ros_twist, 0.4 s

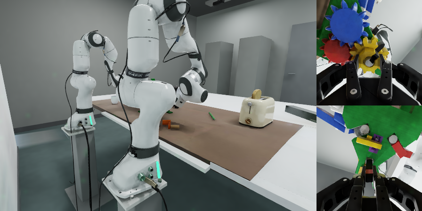R 398 -69 191, 4 100 0, -95 4 -31, 15. L 406 170 190, -3 -100 1, 51 -1 86, 43. Camera -346 -914 327, 62 75 -22, 77 -64 0

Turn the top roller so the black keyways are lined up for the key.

right_twist: {linear: {x: 0.000, y: 0.000, z: 0.000}, angular: {x: -0.01, y: -0.70, z: 0.00}}
right_gripper: {position: 0.000}
left_twist: {linear: {x: 0.001, y: 0.000, z: 0.000}, angular: {x: -0.02, y: -0.72, z: -0.01}}
left_gripper: {position: 0.003}
